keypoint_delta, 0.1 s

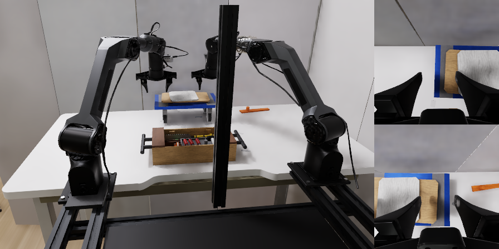R 94 336 1174, -7 89 46, 99 1 14, 75. L -129 335 1141, -6 89 44, 99 0 14, 75. Camera 475, 0 40 92, 100 0 0

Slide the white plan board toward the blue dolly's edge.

R498508498496500499505500500 L501508499505499504496499502
